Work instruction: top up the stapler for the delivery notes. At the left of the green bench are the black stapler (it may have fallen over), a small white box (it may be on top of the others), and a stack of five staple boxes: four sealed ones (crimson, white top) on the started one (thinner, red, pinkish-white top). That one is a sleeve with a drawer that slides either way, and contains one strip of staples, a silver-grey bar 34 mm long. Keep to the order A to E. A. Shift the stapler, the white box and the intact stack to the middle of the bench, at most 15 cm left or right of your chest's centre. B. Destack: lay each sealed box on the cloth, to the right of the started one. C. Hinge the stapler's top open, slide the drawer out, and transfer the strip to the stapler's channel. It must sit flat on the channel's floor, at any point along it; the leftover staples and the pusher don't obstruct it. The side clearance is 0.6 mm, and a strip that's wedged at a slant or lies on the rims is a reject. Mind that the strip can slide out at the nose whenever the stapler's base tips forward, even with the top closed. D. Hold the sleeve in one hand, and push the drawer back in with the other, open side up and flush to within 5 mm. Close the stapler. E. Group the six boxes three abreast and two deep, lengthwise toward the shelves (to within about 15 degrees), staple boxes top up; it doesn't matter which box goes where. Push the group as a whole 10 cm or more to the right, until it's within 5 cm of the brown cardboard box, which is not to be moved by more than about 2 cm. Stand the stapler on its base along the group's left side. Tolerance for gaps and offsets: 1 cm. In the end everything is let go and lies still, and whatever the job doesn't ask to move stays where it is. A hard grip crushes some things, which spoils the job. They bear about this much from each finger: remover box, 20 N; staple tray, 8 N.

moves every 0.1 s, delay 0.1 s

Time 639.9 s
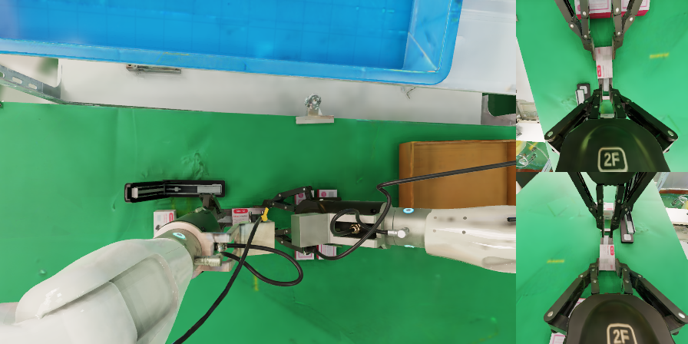C596 R515667226424565498496499600036e590568187 L500665226517598500500500400014e436547206

L501509500
L500506500
L500504500
L500503500500501500495e501508498
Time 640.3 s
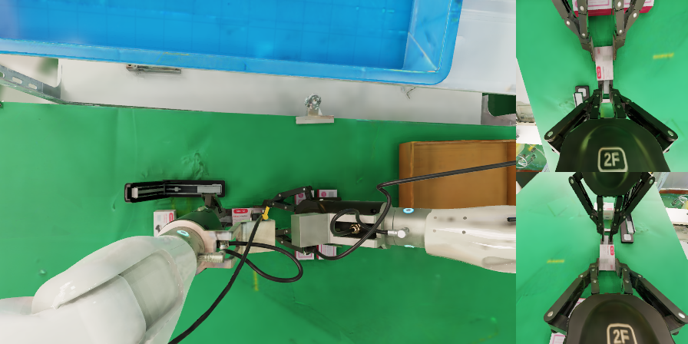C596 R515667226424565498496499600036e590568187 L500667226517598500499500400014e437549205

L500502500500501500495e501507498
L499503499500500500494
L499502500
L498502499
